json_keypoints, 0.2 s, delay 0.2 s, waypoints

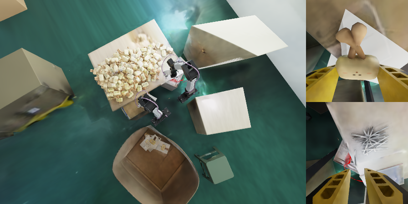R 267 -213 81, -3 2 -100, 88 -47 -3, 29. L 188 203 15, 1 -2 -100, 78 -62 2, 71. Camera 56 230 1439, 8 -7 -99, -64 -77 0
{"right": {"points": [270.6, -215.5, 201.0, 245.9, -201.6, 81.9, 288.7, -224.3, 80.2]}, "left": {"points": [186.5, 205.3, 135.2, 223.7, 174.7, 16.2, 152.7, 231.5, 14.2]}}

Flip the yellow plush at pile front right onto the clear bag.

{"right": {"points": [266.3, -214.8, 194.4, 239.3, -201.4, 75.8, 281.1, -223.9, 73.3]}, "left": {"points": [181.1, 204.4, 133.4, 223.0, 169.9, 13.1, 136.7, 238.1, 13.7]}}
